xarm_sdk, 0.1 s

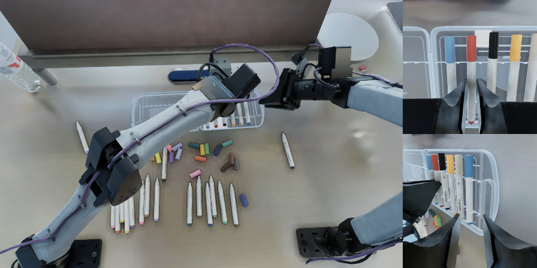R 400 -220 54, 40 65 -65, 1 -71 -71, 30. L 404 -63 23, 60 2 -80, 2 -100 0, 12. Camera 80 4 646, 35 -3 -94, -5 -100 1
right.set_servo_cartesian([400.2, -219.6, 54.3, -132.5, -16.9, -16.9])
right.set_gripper_position(291)
left.set_servo_cartesian([403.8, -62.6, 22.7, -179.7, -36.9, 1.1])
left.set_gripper_position(115)

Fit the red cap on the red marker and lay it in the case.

right.set_servo_cartesian([400.1, -219.6, 54.3, -132.5, -16.9, -16.9])
right.set_gripper_position(293)
left.set_servo_cartesian([405.5, -64.4, 39.8, -181.7, -37.9, 2.3])
left.set_gripper_position(233)
